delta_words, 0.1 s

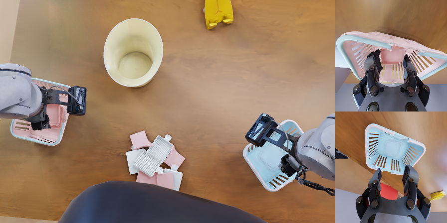R 289 929 65, 0 100 0, 61 0 80, 61. L -313 1009 182, 0 100 1, 0 1 -100, 58. Camera 1055, 0 98 18, 100 0 0

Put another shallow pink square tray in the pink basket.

R right 0 open 1 L left 1 down 2 near 1 tipaway 0 open 15
